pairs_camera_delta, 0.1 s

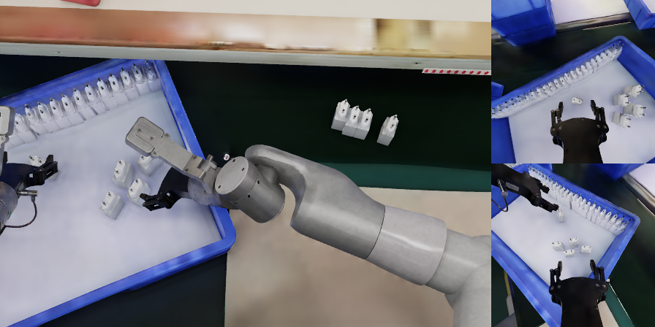R -144 25 1016, -60 -5 80, 46 -84 29, 70. L -372 -4 1026, -4 -41 91, 99 8 7, 70. Camera 1102, 0 -32 -95

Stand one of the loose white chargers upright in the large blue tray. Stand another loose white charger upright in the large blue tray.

R: position x=+37 y=-11 z=+4 rotation rx=+0.4 ry=+0.1 rz=-0.5 grip=+1 | L: position x=+0 y=+0 z=+0 grip=+1
